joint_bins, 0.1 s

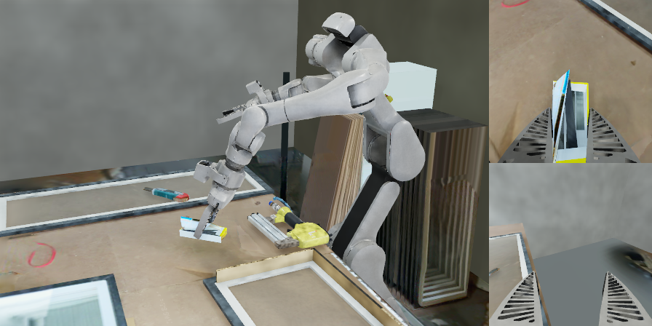R joints -131 -1 32 -163 40 -15 -21, 286 -481 208, 81 -45 -38, -48 -87 0, 119. L joints -43 63 110 -98 -82 49 -8, 586 226 68, 31 -27 -91, -66 -76 0, 66. Camera 998 1674 828, -33 -88 -34, -94 35 0

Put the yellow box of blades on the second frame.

128 128 128 128 128 128 128 252 128 127 128 128 127 128 129 131
